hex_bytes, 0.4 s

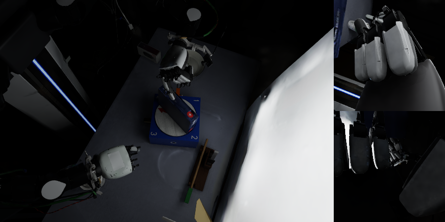R -162 759 172, -10 67 73, -98 8 -20, 94, tips 39 132 73, 43 8 80, 26 77 10, 41 75 -2, 54 74 -18. L 49 685 395, -17 95 -27, -51 -32 -80, 73, tips 36 -118 78, 37 -20 82, 23 -72 14, 36 -75 1, 53 -72 -12. Camera 948, 0 91 41, 100 0 0

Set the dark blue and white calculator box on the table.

80080080080080080000080080080080080080080080080080080080080080080086A93E7A5A62772A6A41F800800800800800800800800800800800800800800800
